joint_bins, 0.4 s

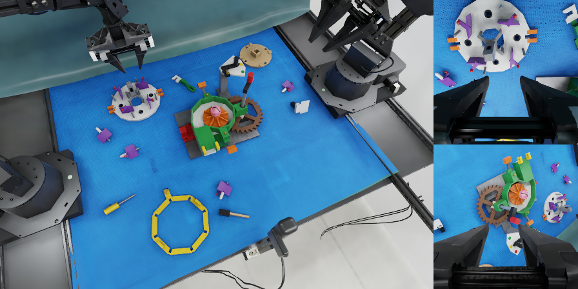R joints 10 -48 36 -2 63 -59, -33 -234 307, -8 60 -80, 38 76 53, 36. L joints 34 7 12 -1 69 -54, 209 150 150, 0 -2 -100, -4 -100 2, 36. Camera -331 135 646, 42 -20 -89, -39 -92 2

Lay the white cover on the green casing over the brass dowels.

127 128 128 130 128 126 148 132 125 137 129 121 125 141
